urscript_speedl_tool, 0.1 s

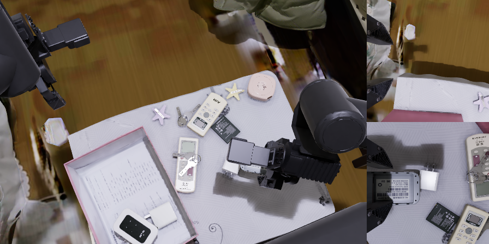R 197 829 156, -6 99 14, 22 -13 97, 56. L -295 752 306, 0 100 -1, 46 -1 -89, 58. Camera 905, 0 95 30, 100 0 0

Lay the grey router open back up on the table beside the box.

speedl(in_tool([-0.094, 0.013, 0.005, -0.44, -0.25, 0.41]), a=5) # right
rq_move(165) # right
speedl(in_tool([0.000, 0.000, 0.000, 0.00, 0.00, 0.00]), a=5) # left
rq_move(116) # left
